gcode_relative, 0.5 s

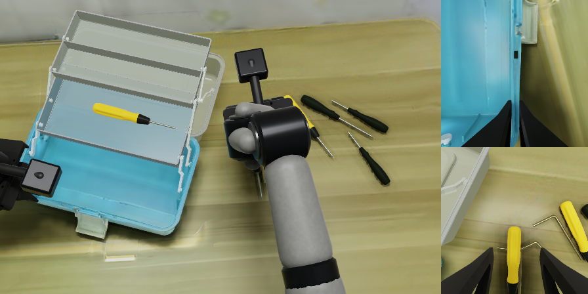R 560 -58 79, 50 4 -86, 14 -99 4, 44. L 451 291 71, -11 -32 -94, -96 29 1, 7. Camera 183 11 879, 38 -2 -92, -4 -100 0

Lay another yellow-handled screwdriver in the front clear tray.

T1 G91 G1 X2.9 Y-0.6 Z-19.0 A0.5 B-0.3 C-2.3 S44.6
T2 G91 G1 X0.0 Y0.0 Z0.0 A0.0 B0.0 C0.0 S0.0
